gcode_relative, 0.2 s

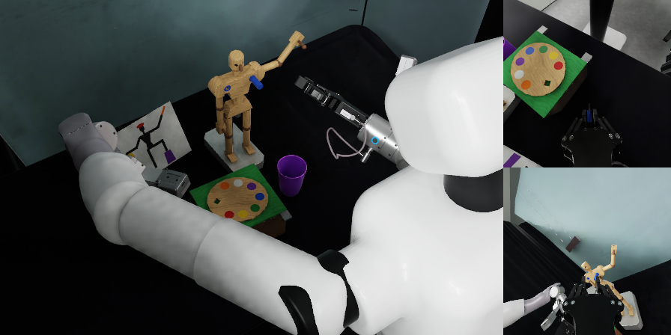R 461 -57 294, 89 43 17, 43 -62 -66, 24. L 427 263 48, -39 -32 -86, -63 78 0, 19. Camera -246 435 1118, 55 -29 -79, -46 -89 1

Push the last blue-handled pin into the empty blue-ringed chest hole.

T1 G91 G1 X-8.7 Y5.2 Z-0.6 A12.6 B2.7 C2.3 S24.4
T2 G91 G1 X0.0 Y0.0 Z0.0 A0.0 B0.0 C0.0 S18.3
